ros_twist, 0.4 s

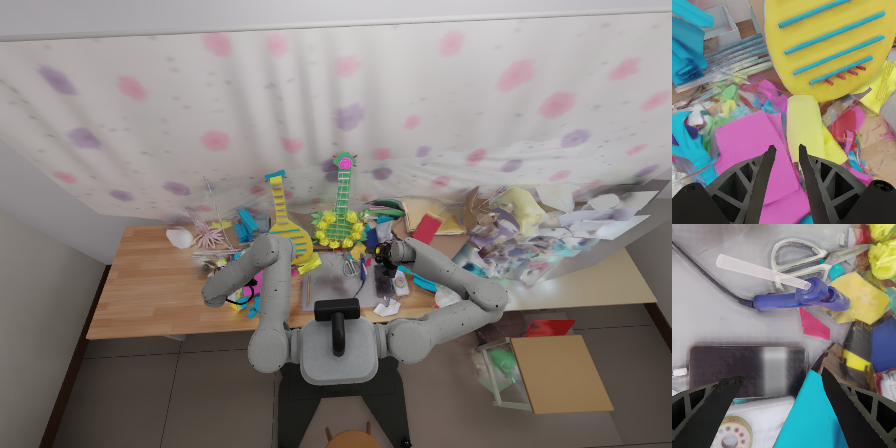R 361 -221 131, 15 22 -96, 99 -1 15, 65. L 360 372 160, 57 -24 -79, -38 -92 1, 23. Camera -110 0 1374, 49 -1 -87, -5 -100 -2

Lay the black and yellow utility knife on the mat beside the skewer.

right_twist: {linear: {x: 0.024, y: 0.006, z: -0.016}, angular: {x: -0.03, y: 0.02, z: -0.06}}
right_gripper: {position: 0.066}
left_twist: {linear: {x: 0.000, y: 0.000, z: 0.000}, angular: {x: 0.00, y: 0.00, z: 0.00}}
left_gripper: {position: 0.024}
